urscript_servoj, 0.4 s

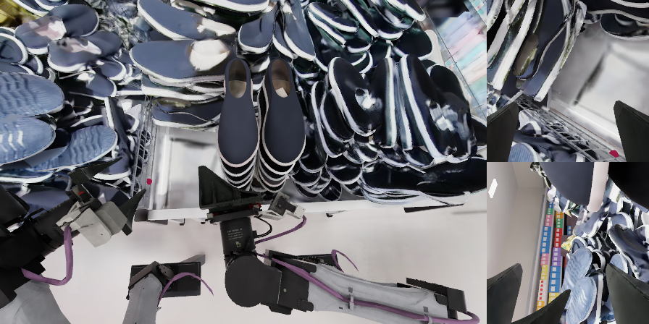R joints 75 63 52 14 68 87, 224 46 380, 99 13 1, 2 -1 -100, 71. L joints 34 61 81 -81 70 101, 237 213 358, 66 -69 -30, -68 -38 -63, 80. Camera 109 -5 764, 35 -4 -94, -5 -100 3
servoj([1.3086, 1.1072, 0.9092, 0.2367, 1.1808, 1.5191]) # right
rq_move(46) # right
servoj([0.5966, 1.0657, 1.4123, -1.4203, 1.2218, 1.7655]) # left
rq_move(22) # left

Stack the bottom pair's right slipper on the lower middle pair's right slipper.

halt
